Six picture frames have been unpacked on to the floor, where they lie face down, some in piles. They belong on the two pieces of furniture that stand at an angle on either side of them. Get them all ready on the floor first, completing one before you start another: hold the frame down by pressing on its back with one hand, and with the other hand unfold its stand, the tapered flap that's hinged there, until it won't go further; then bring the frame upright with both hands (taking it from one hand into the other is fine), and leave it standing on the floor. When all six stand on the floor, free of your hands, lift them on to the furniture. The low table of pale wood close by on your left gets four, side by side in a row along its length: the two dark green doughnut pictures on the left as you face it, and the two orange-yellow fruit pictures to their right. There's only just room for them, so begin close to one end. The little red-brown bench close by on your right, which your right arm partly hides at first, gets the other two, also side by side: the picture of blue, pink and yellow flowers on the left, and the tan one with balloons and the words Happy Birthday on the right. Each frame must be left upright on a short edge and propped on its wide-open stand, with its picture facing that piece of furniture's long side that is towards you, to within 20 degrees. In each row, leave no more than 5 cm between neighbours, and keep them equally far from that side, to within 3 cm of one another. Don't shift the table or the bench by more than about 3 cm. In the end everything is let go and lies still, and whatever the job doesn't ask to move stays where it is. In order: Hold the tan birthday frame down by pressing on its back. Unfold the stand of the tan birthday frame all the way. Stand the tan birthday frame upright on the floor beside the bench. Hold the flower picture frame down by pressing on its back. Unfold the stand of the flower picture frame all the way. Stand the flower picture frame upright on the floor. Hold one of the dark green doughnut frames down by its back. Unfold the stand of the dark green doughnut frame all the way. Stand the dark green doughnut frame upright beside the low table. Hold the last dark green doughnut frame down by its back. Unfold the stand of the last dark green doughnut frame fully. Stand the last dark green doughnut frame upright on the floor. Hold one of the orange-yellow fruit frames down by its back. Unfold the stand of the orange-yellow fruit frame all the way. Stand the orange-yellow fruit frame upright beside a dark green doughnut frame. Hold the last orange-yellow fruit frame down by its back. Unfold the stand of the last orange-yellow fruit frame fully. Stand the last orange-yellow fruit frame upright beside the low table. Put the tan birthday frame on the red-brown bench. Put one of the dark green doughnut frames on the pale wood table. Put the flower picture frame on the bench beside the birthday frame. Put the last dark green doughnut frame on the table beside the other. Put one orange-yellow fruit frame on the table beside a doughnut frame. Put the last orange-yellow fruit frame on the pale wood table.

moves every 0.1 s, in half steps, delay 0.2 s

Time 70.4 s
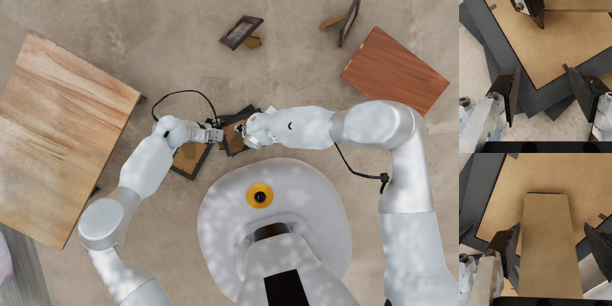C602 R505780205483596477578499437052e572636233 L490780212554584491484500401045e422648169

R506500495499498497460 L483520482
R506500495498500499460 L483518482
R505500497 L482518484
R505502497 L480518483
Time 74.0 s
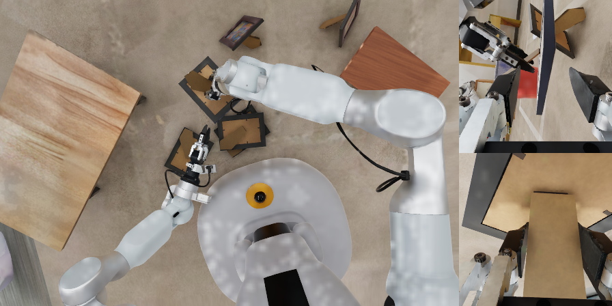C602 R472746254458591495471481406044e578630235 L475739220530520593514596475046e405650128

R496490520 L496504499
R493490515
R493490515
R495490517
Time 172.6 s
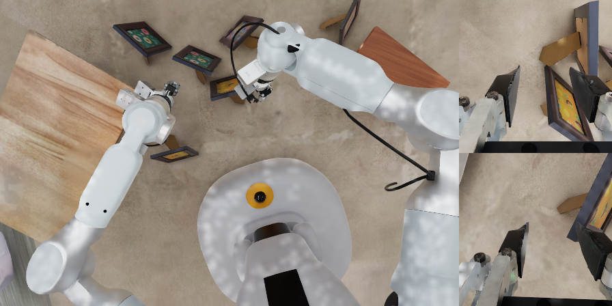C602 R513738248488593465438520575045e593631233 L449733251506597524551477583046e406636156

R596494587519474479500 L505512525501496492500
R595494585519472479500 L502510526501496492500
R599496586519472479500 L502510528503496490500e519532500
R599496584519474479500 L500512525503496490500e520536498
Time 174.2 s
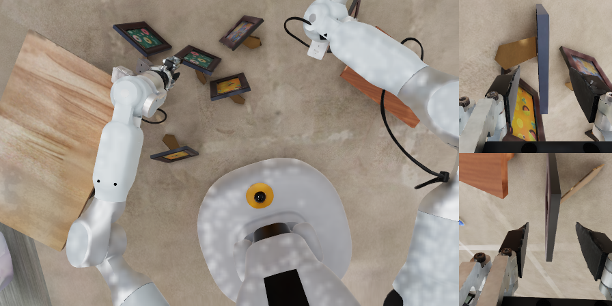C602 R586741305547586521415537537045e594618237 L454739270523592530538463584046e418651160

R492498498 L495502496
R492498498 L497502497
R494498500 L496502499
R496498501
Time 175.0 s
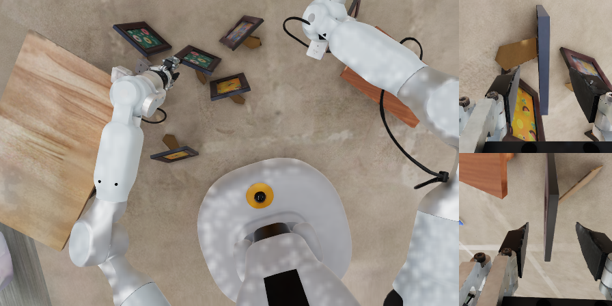C602 R585741305547586521415537537045e594618237 L453739269523592530538463585046e419653160

R503508499 L506510502500498500500
R506516495500502500500 L511520506500494500500
R514534496 L520536510500492500500
R520548496500502500500 L523548514500492500500
R527552500 L519554512e541528517
R530550505 L511552512e539524516
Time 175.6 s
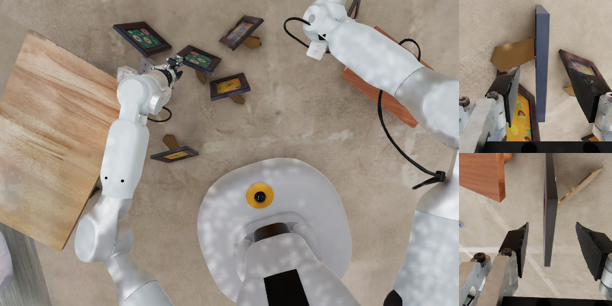C602 R586744305546586521415536538045e593620236 L456744271522592532534462586046e422655162

R523536505 L505536512
R516524501 L501522509
R508512501 L499510504
R506506500
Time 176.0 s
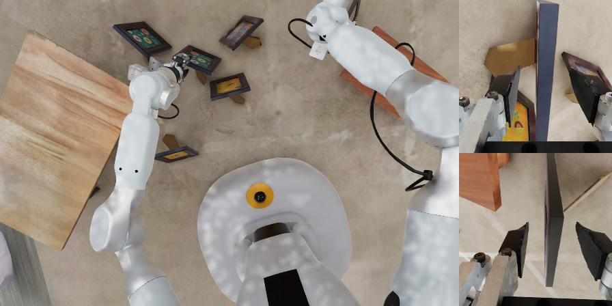C602 R590752306546586520415537538045e591626235 L459752274522592531533463587046e428659164

R504504501
R502504501
hold
hold
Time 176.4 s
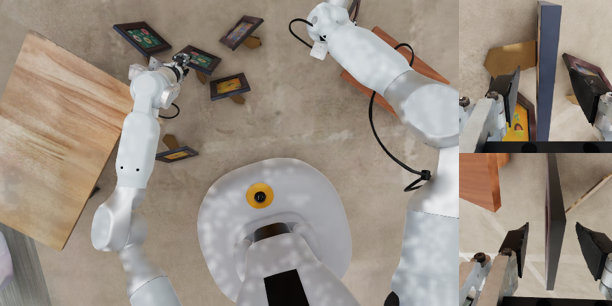C602 R591753306547586520415537538045e591627235 L459753274522593531533463587046e429659165

hold
hold
R500500500500500500460 L499500502500500500460
R500500500500500500460 L498500499500500500460
R500498500500500500466 L500500500500500500464
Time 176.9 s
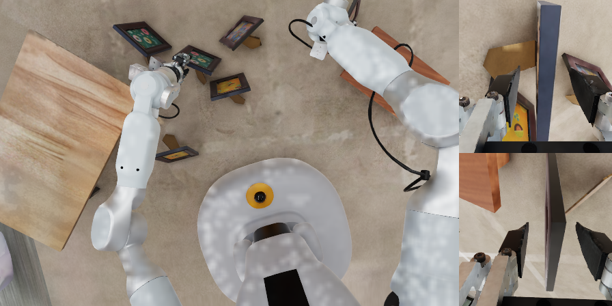C602 R591753306547586520415537538040e591627235 L459753274522592531533463587041e429659165

R500498500500500500485 L500498500500500500483
R500474500500502500488 L500478494503502503487
R500450500501504503488 L497458489505504504487
R501418504503510503488 L494434473514512509487
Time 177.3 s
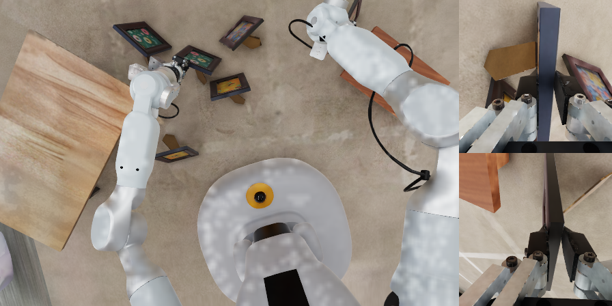C602 R591753305547586520415537538013e592626235 L458753273521593531534463587013e428658164

R501396504503516503490 L492420460523516514490
R496394505503518503490 L488414439527522515490
R496398505503520503490 L492412426529526513490
R500412500503524503490 L483412415528526511490e433462374
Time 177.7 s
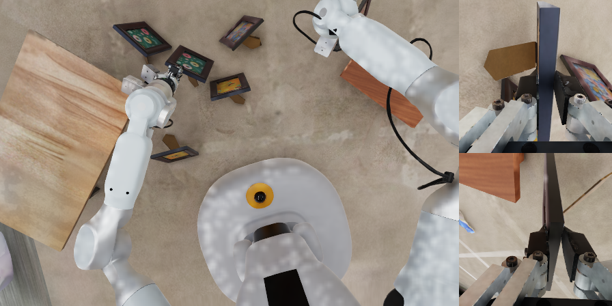C602 R592738304548586517418537545013e598617236 L454741267516590540543457579013e417655151

R503420499505524504490 L479414407525528508490e439450369
R506430495505524504490 L471416407522526505490
R509438492503524503490 L462418406520526504490
R514446490503522503490 L459426403515526505490
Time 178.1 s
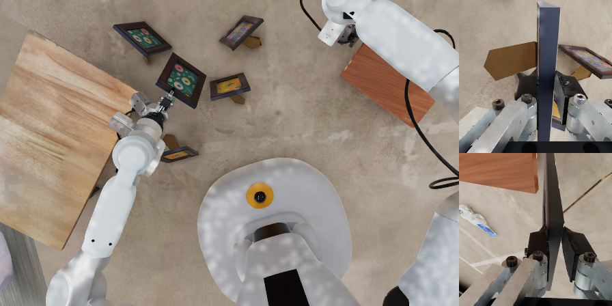C602 R593722303549587510427535558013e602609236 L448724249518583553560448561013e403645127

R516450488503522503490 L456430400511524504490
R520456483501522503490e511456497 L451432403508524502490
R522460484501522503490e508452496 L447434403506526502490
R531460487504522499490 L442438406503524503490
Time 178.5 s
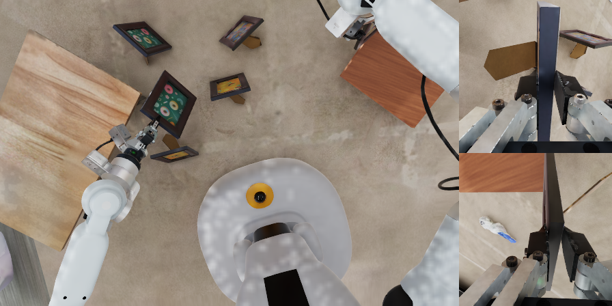C602 R595712299549587503437533570013e607603235 L439710228527578556571445543013e395623104

R533464481504524499490 L438442405503524503490
R533474475502522501490 L437444407501524503490
R534478473501522503490e516462490 L433452407497522503490
R536480472502522501490e513458492 L429454413497522503490
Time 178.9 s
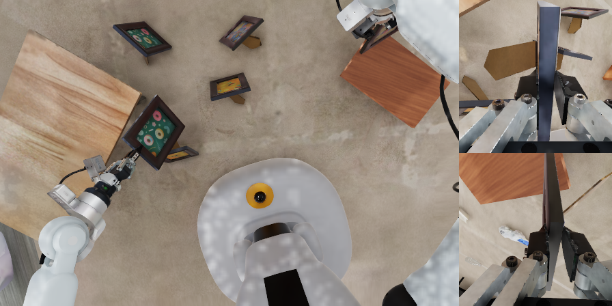C602 R601706295548587497449531580013e610597233 L428697208537577552579444526013e397597090

R545476477503522497490 L428454414497522503490e527402494
R543482472500524500490 L422456416496520505490e527402508
R544486466499524502490 L422458416493522508490
R547490464502526501490e524470483 L420458416493524508490
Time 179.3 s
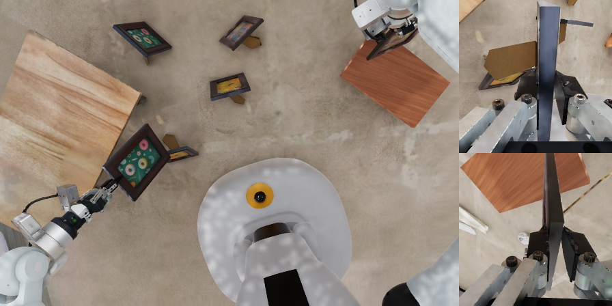C602 R608703289547588490462530587013e614591231 L415688189544578544583446513013e402578085

R551492459500526500490e522466484 L415456417493526508490e518434531
R561490460501526498490 L407458416493526510490e515434545
R561494459502530501490 L404460413488528511490
R564502451499534502490 L403462415488528513490
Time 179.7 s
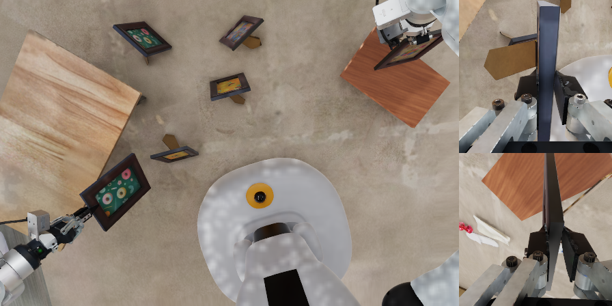C602 R618702281544588482478530593013e619588228 L400679171548582531587450498013e406565088

R564506449499534502490e531486476 L399462420489530515490
R571512447500538500490e528488477 L394466423486532517490e499476548
R580510448499542497490 L394470424486532519490e498478554
R580524446497548501490 L393480426482534524490
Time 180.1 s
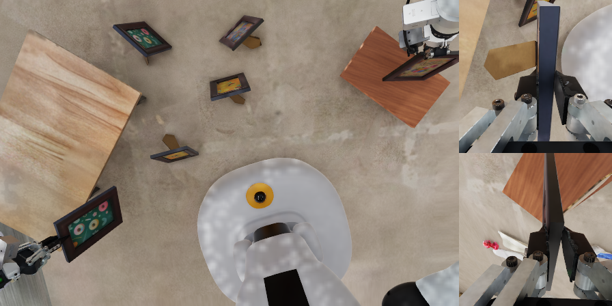C602 R630703271538588472500530595013e627587223 L382672153545588512588457482013e407558095

R579534443497552501490 L398488430481536526490
R571544447497552501490e518526491 L414500448483536526490
R561548454497548503490e506528500 L427508458486532525490e505480545
R549536471496532499490 L455512477491522516490e506480542
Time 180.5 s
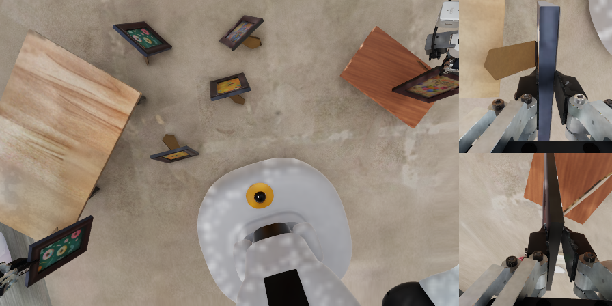C602 R644708261525588460532532589013e634590219 L361669138530595490587468463013e407555104

R533526481497520497490 L476510482493512510490
R511514491498510499490 L492508491496506505490
R501504498
hold
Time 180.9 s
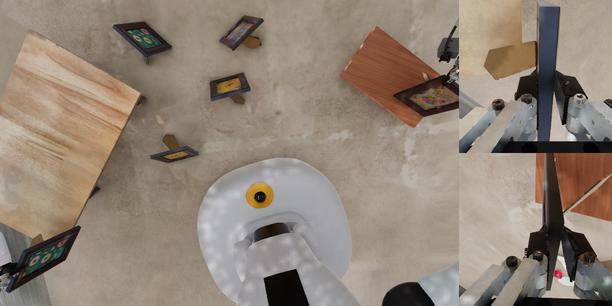C602 R652715255516587454549533580013e634594219 L353671133518597481584475452013e407553110

R496498501
R496500501
hold
hold
hold
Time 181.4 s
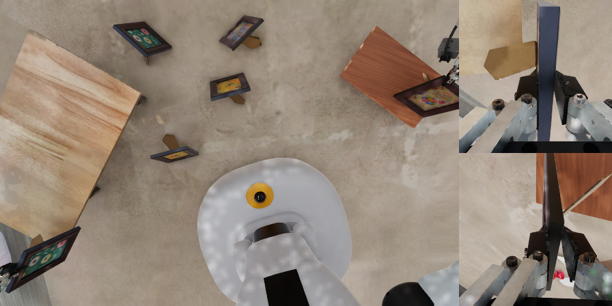C602 R652715255516587454550534580013e634595219 L353671133517597480584475452013e407553110

hold
R498502499 L489502507
R498504499 L481506513
R497512497 L460512527
R497518497 L445516535e469544551
R498526499e478504518 L444522537e472546556
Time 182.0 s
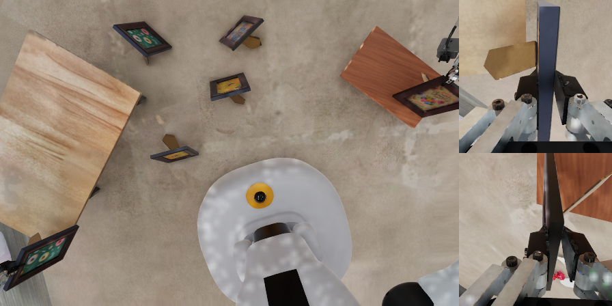C602 R652716255515587454550534580013e634595219 L350672135517596480584475452013e406555113

R500530506e469510524 L451526529
R513526506 L470528516
R511526504 L485526508
R507522498 L497518501
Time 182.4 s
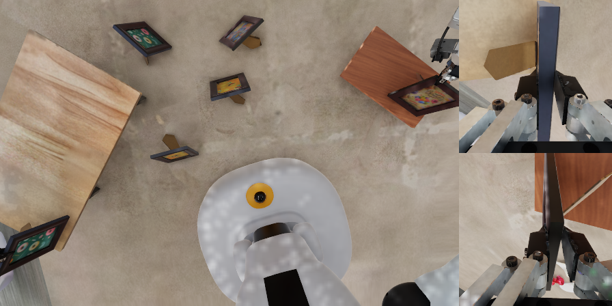C602 R651721256515587454550534580013e630597222 L341677141517596480584475452013e401563121

R502516492 L503514499e501498517
R502510492 L503510497e502494520
R501508492e489492507 L504508495
R500508494e489492509 L504508495
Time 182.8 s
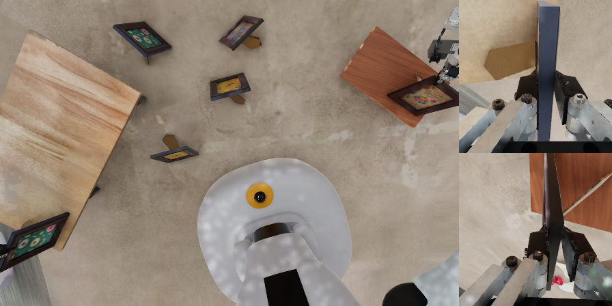C602 R652724255515587454550534580013e629600223 L340680142517597480584476452013e400565124

R500508494 L504508495
R500508494 L504508495
R500508494 L504508495
R500508494 L504508495
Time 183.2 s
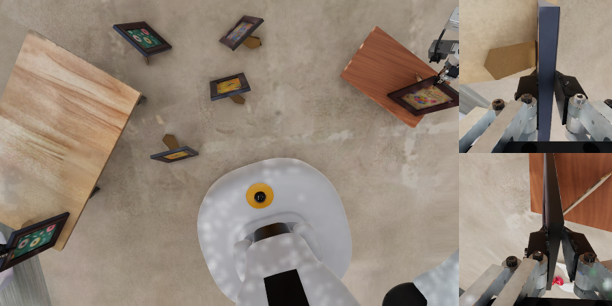C602 R652724255515587454551533580013e628599224 L340680142516597480584476452013e400565125

R500508494 L504508495
R500508494 L504508495
R500508494 L504508495
R500508494 L504508495
R500508494 L504508495
R500508494 L504508495
R500508494 L504508495
R500508494 L504508495
R499506496500500500534 L499508497500500500533
R499506496500500500534 L494508500500500500533
R501502496500500500528 L487506507501500498528
R503496503500500500511 L481500513500500500511
R505480510e489486507 L476486516e498512527
R507466517e487478507 L476472516e500506527
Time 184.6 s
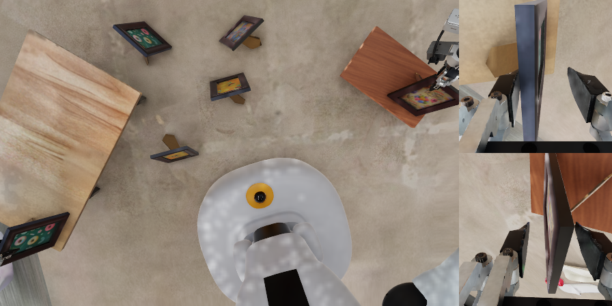C602 R652725255515587454550534580044e628599224 L338681143517597480584475452043e399567126

R511436531 L470442516
R508416540 L472422516
R479430548510492501500 L474430517
R447452548513484504500 L479448512503500503500
